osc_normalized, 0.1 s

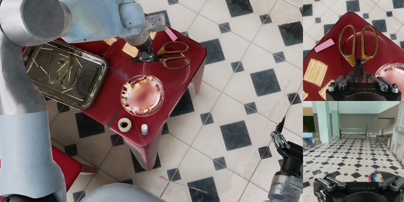R 547 -221 158, 96 11 -24, 12 -99 2, 103. L 531 273 55, 14 -18 -97, -79 -62 1, 23. Camera 122 26 1210, 23 14 -96, 52 -85 0

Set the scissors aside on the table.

[0.000, 0.000, 0.000, 0.000, 0.000, 0.000, -1.00, -0.002, 0.005, -0.049, 0.000, 0.000, 0.000, 1.00]
